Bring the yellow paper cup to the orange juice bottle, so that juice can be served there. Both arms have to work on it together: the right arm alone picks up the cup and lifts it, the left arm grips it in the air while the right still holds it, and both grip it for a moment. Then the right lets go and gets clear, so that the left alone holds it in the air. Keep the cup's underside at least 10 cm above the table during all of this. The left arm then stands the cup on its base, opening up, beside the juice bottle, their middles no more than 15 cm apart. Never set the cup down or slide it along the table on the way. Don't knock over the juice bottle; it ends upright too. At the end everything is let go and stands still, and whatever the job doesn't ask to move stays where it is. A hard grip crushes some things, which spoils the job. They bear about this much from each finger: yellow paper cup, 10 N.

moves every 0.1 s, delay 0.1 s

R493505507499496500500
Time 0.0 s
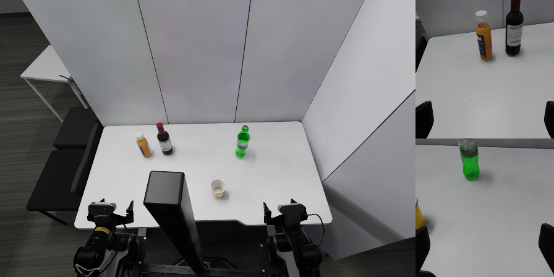C555 R562715325488550586599502513100 L411706324499548588599509495100

R486511514499491501500
R473521524498484501500
R462527531498479501500
R454530532498477501500
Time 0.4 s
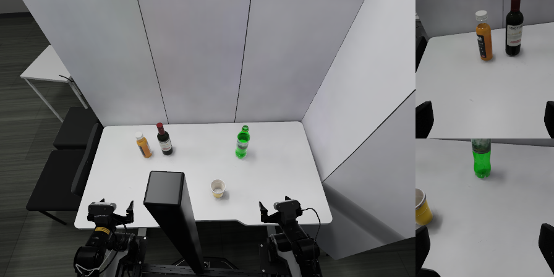C555 R556720329478552582597503523100 L411706324499548588599509495100

R449531530498477500500
R448528527499479499500
R448525525501481499500
R449523523502484499500
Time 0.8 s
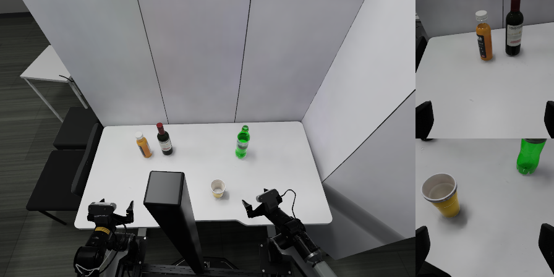C555 R540731338458557571588505548100 L411706324499548588599509495100

R450522522503486499500
R455522520503488499500
R460521517504490500500
R467517512504492500500
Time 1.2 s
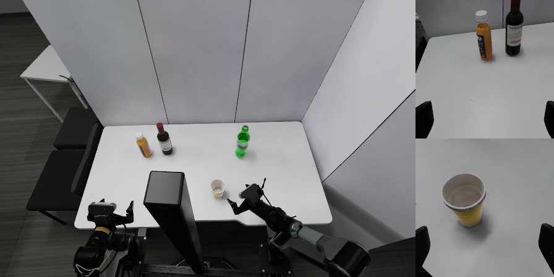C555 R525740344449558563579503561100 L411706324499548588599509495100

R472513509504493501500
R481508507504495501500
R486504507503497501500
R491500504503498501500
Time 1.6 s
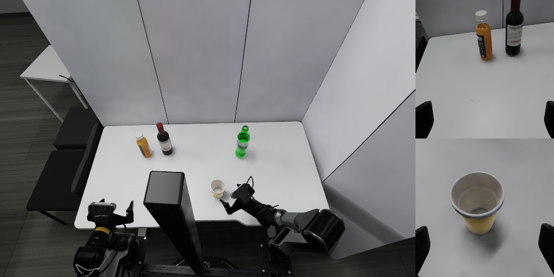C555 R518746346445558561575501567100 L411706324499548588599509495100

R494499503
R496498503
R497499503
R498499502
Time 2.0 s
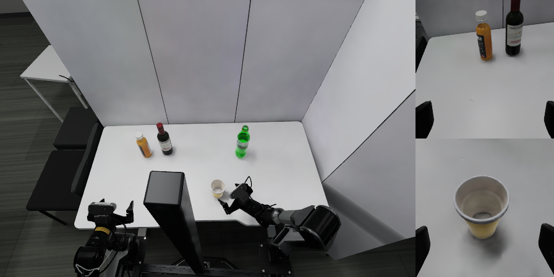C555 R516746346444556560574501568100 L411706324499548588599509495100

R498499503
R498499502
R499499502
hold
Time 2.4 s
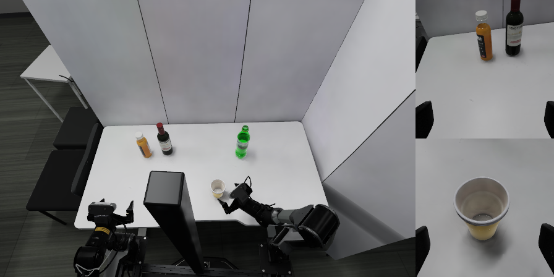C555 R516746347444556561574500568100 L411706324499548588599509495100

hold
hold
R495508504
R491515509
R485523515
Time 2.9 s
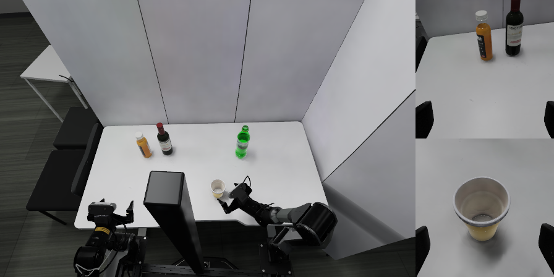C555 R515747348444556561574500568100 L411706324499548588599509495100

R482528518
R480531519
R480532519500500501500
R482528517
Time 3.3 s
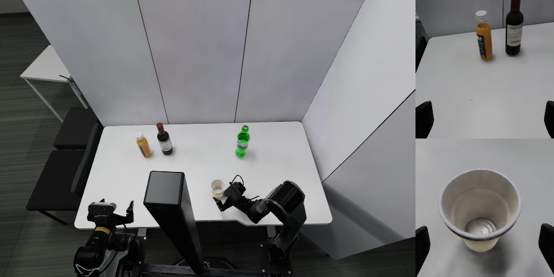C555 R510758354445557561574499568100 L411706324499548588599509495100

R484526515
R488519511500500502483
R491514507499499502483
R495507503499499501474
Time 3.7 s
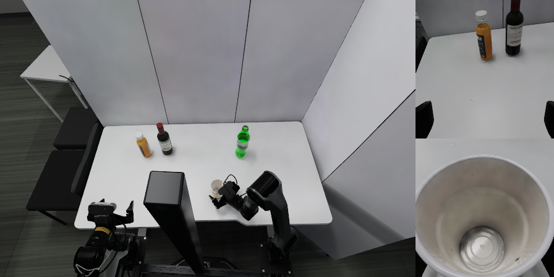C555 R505766358445557561573499568088 L411706324499548588599509495100

R498503501499500501482
R500500500499501501491
hold
hold
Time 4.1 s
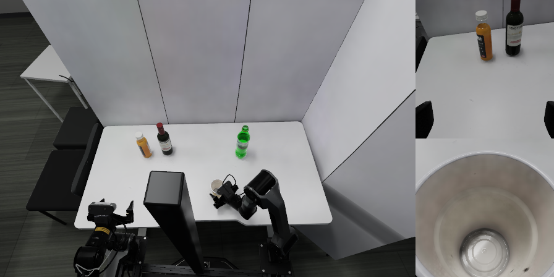C555 R504768359444557560573499569067 L411706324499548588599509495100

hold
R501499500499500501485
R501498499500500500485
R501498499500500500492
R501498499
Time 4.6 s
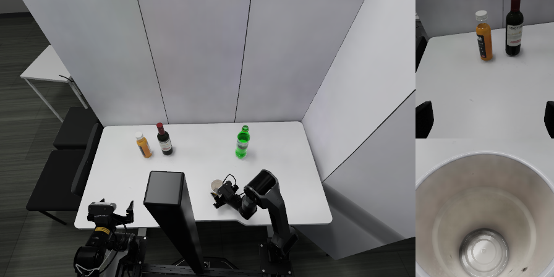C555 R504768359444557560573500568055 L411706324499548588599509495100

R501499499
R501499499
R501498499500500500507
R501498499
hold
R501501499
R501501499
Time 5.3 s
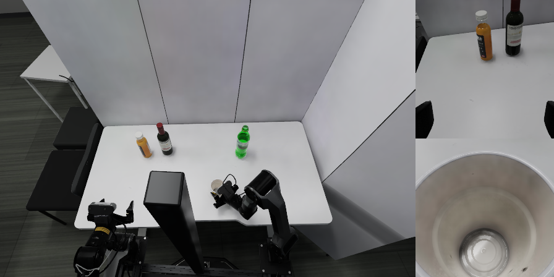C555 R504767359444556560573500568055 L411706324499548588599509495100

hold
R501496499500499500500 L506502505501505499492
R500490499500498500500 L512503510501510497492
R500483499500493500500 L524506517502518495495
R499480499500489499500 L534507523503523493500
R497478497500485499500 L548510527505528493500
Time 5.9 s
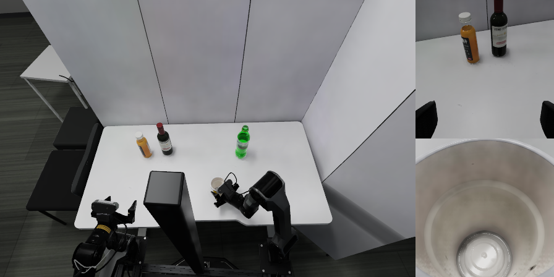C555 R504763359441556559571500570053 L416708327513548587598506482093

R495476495500483499500 L559511530506530493500
R491474496500483499500 L566511528509529496500
R489473497501483499500 L569510526511527498500
R487474496501483499500 L566508522512525501500
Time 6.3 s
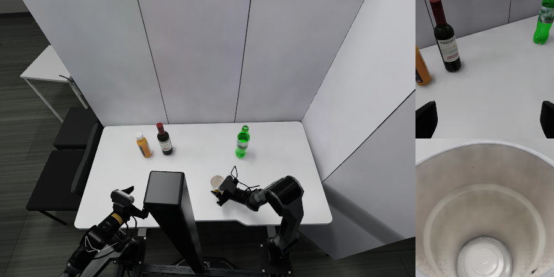C555 R502755357432556547557500582053 L434714336543543580587503452093

R487475495501483499500 L563506519512524502500
R485476495501483499500 L561504516510526503500
R484477494501483499500 L552499515510521502500
R489485497501488499500 L542501508504521501500
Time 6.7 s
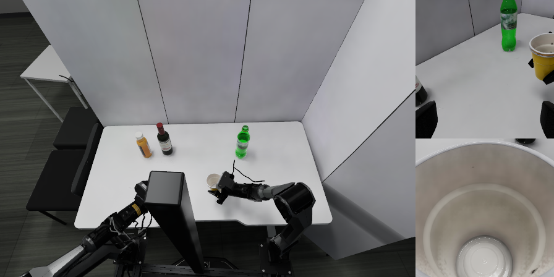C555 R498747355424556534541500591053 L454718343560537571572513432093

R488486497501489499500 L542501508499525499500
R486484497501488499500 L547503509494532499500
R483482496501487500500 L545506505491535499500
R482483494501486500500 L537504502491533497500
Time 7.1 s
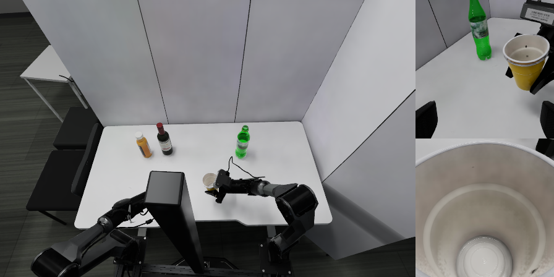C555 R494742353421557523528499596053 L466719348575538554553514416093

R484485494501488501500 L522503501491525496500
R485486494501490501500 L514501501492519496500
R489490496500492501500 L507500501494512497500
R491493497500494501500 L504500500496508498500
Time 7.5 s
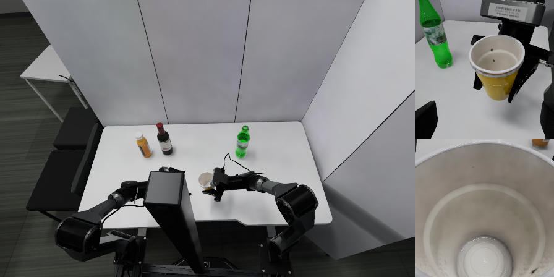C555 R490739352419557514516498599053 L474721348587540528528505404093

R494495499500496501500 L502499500498504499500
R495497500 L502499501498502499500
R496498500 L501498501
R496498501 L501498501
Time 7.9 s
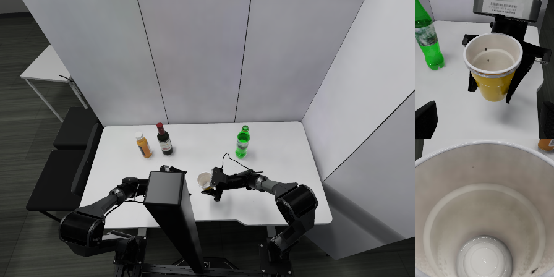C555 R489737351419557512513498599053 L475721348589540523524503403093

R497499500
R498500500
hold
hold
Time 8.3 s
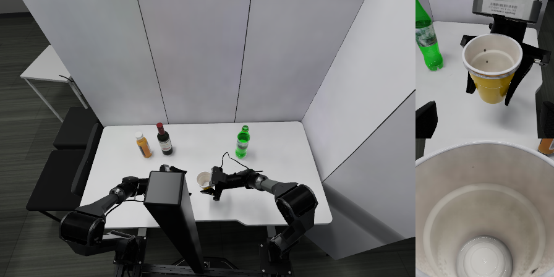C555 R488737351418556511512498599053 L475721348589539522523502403093

hold
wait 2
L510498502500502498500
L519497503500504496500
L531494505499508493500
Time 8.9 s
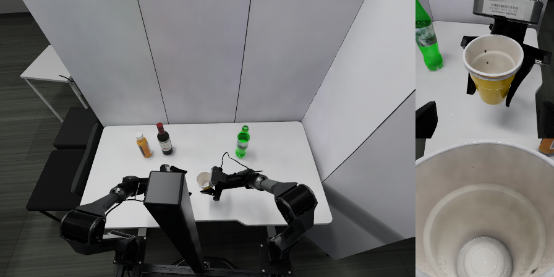C555 R488737351418556511512498599053 L476721349590539521523501403093

L540491506499511491500
L540491506500508493500
L536492505501504495500
L527494503
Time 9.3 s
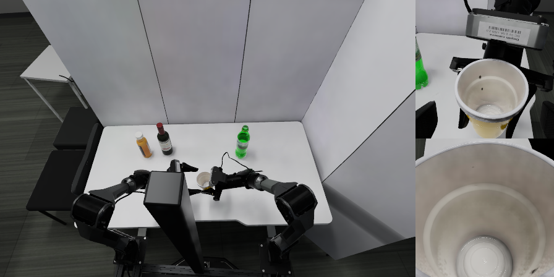C555 R488737351418556511512498599053 L487719351594533511513497401093

L520497504
L510499504501499501477
L504501503501499501477
L501501502501499501488
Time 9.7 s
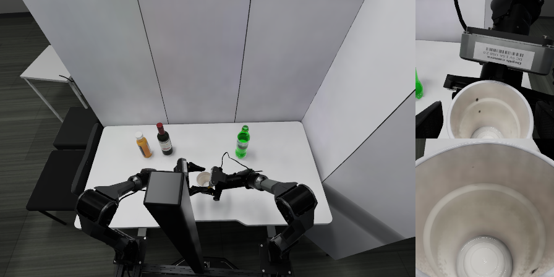C555 R488737351418556511512499599053 L493718351595531511512497401077

L500502501
L500502501
L500502502
L500501501
L500502501
L500502501
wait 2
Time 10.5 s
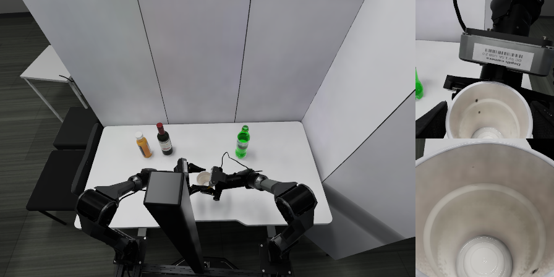C555 R488737351418557511512499599053 L494718351594531511512498401072

hold
hold
hold
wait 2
R499500499500500500531
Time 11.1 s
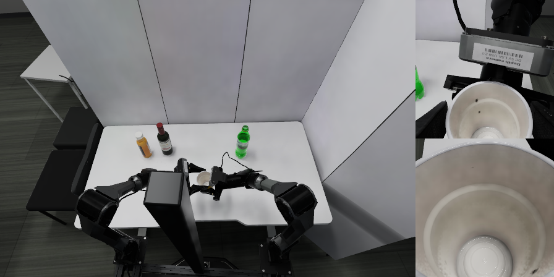C555 R488737352418557511513499599053 L494718352594531511512498401072

R499499499500500500531
R500500500500501500518
R502500502 L501497497
R502500502 L501497497
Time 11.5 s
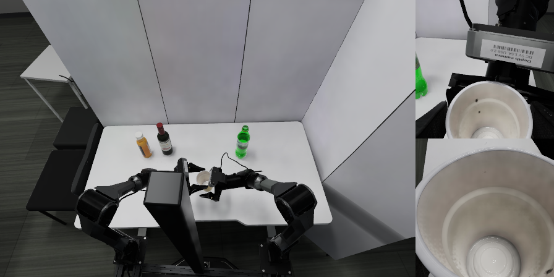C555 R488737351418556510511499599083 L493719352594533513514499401072

R502500502 L501497497
R501500502 L501497497
R511501501 L501498498
R521501499 L500499499
R531500498501506503500
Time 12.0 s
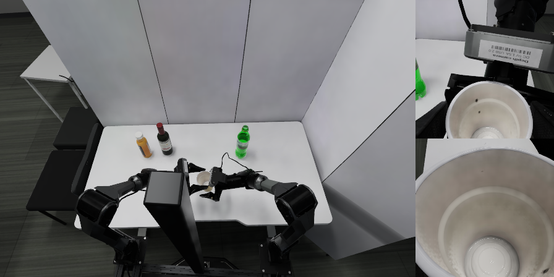C555 R489737351418556511513499599083 L493718352594532512513499401072

R536499497503510506500
R539497498504515510500
R540494501505520513500
R541492504505522514500 L491500506500495501500
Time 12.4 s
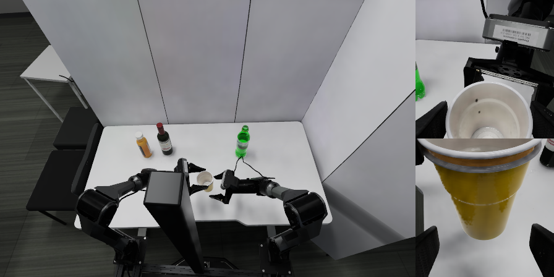C555 R501737350417551523526499597083 L494718352594531512513498401072

R541491506506523515500 L482500513499490501500
R535491507506520513500 L467500523499481502500
R529491506505516511500 L456501533498474502500
R521492505504511508500 L446502540497468503500
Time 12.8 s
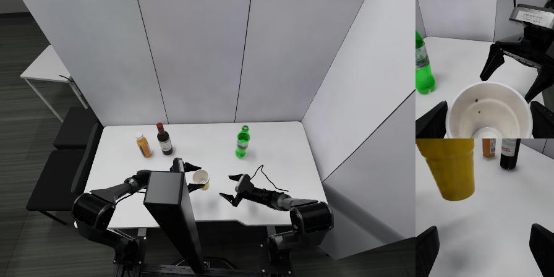C555 R514735351419538545549501587083 L487718355592532521523499403072

R515493503504508506500 L440502544497465503500
R508495501503504504500 L437504545497464503500
R503497500502502502500 L436507545497463503500
R501497500 L436513543497464503500
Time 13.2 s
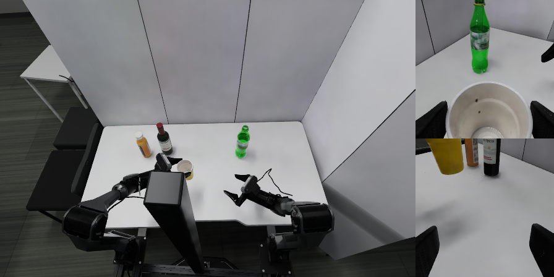C555 R519734353422532554557502582083 L469718368578535552556497417072

L436519542498464503500
L437525540498464503500
L438531539497464504500
L439537538496464504500
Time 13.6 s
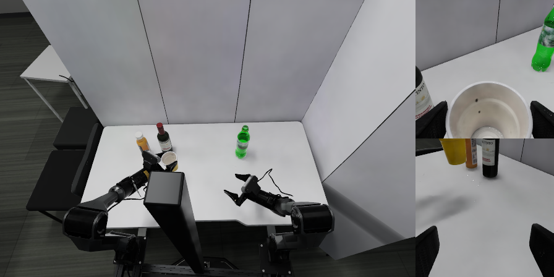C555 R519733353422531554558501582083 L450723381552537577583497445072

L439539536496464504500
L448542529496470504500
L457541524498476503500
L474533517500486502500
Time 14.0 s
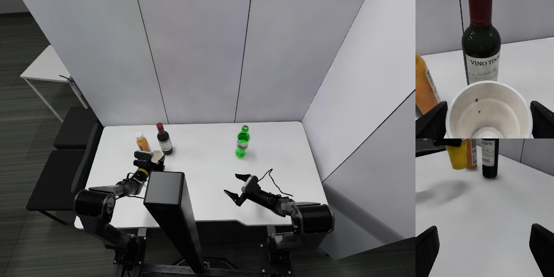C555 R519733353422531555558502582083 L431737391519544588598499480072

L486526512502494501500
L494517508502498500500
L497513506
L499509504
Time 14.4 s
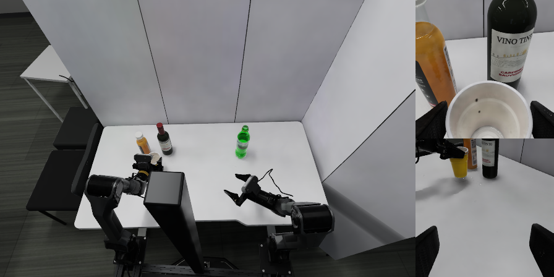C555 R519733353422531555558502582083 L426747394511545589599500488072

L500507503
L501504503
L501502502
L501501502
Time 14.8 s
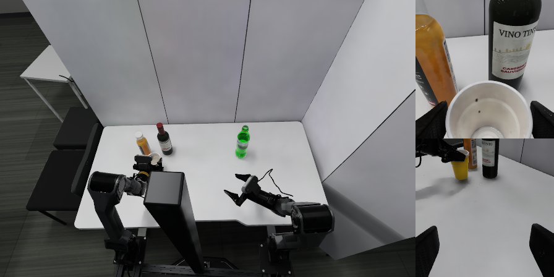C555 R519733353422531555558502582083 L426749394511544589599501488072

L501500502
hold
hold
hold
hold
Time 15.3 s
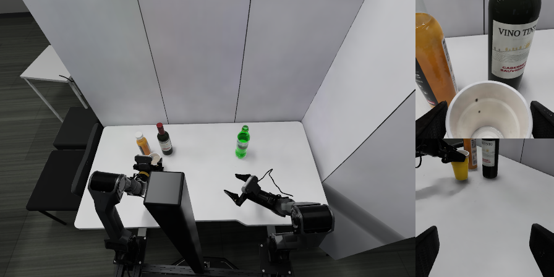C555 R519733353422531555558502582083 L426749394511544589599500488072

L500499502
hold
hold
hold
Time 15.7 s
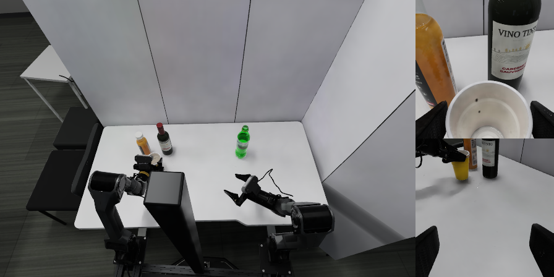C555 R519733353422531555558502582083 L426749395511544589599500487072

hold
L500502500
L500505500
L500507500
L500507500
L500507500
L500506499
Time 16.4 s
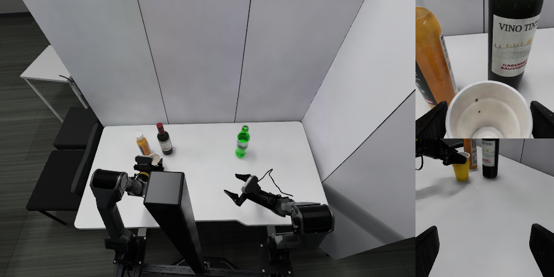C555 R519733353422531555558502582083 L426751395511544589599500488072

L500507499
L500509498
L500500500500500500500
L500500500
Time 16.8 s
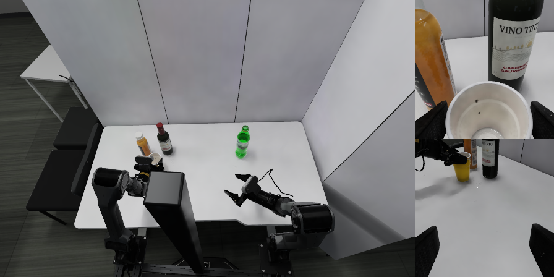C555 R519733353422531555558502582083 L426751396511541590599500488072

hold
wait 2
L500502499
L500501499499500500520
L500501499500500500520
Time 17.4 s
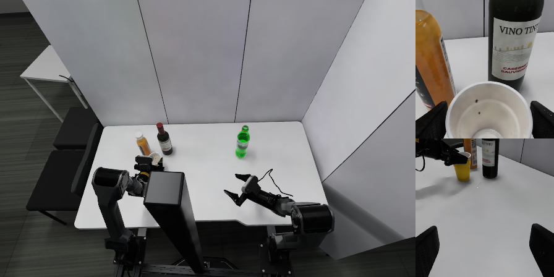C555 R519733353422531554558502582083 L426751396511541590599500488076

L500501499500500500512
hold
hold
hold
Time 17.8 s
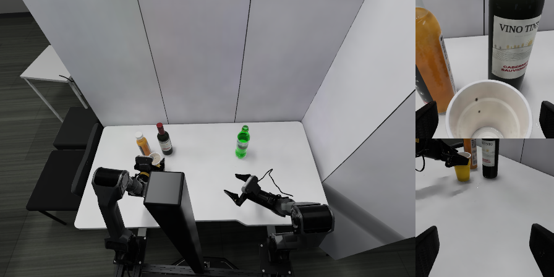C555 R519733353422531554558502582083 L426751396511542590599500488091

hold
L500495497
L499490495
L499479490
L498473486
L498465481
L497460477
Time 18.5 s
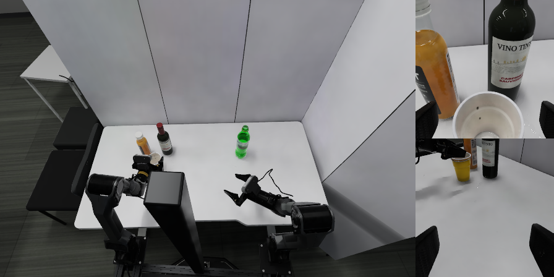C555 R519733353422531554558502582083 L426743394511540591599500488091

L497464478498501501500
L498472481497501501500
L498483486497501501500
L499490490
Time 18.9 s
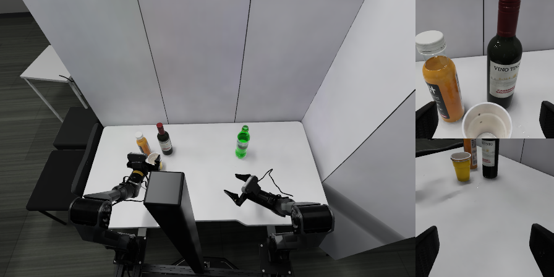C555 R519733353422531554558502582083 L425730388512539591599500487091

L499496494
L499499497
L499501498
hold
